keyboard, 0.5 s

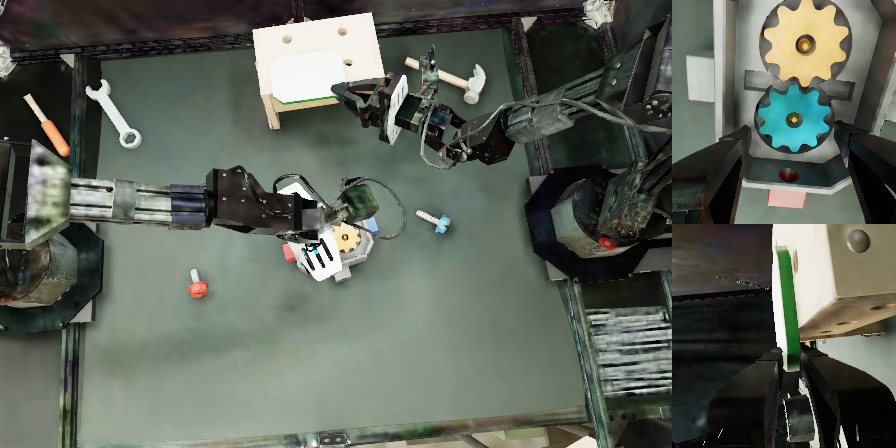R -2 675 401, -87 11 47, 9 99 -5, 10. L -43 777 172, 11 99 6, 45 1 -89, 56. Camera 810, -1 97 26, 100 1 0

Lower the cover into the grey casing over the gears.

R> r35 s6 i10 q2 l5 x10 L> a32 r76 w24 k2 q5 j3 x16
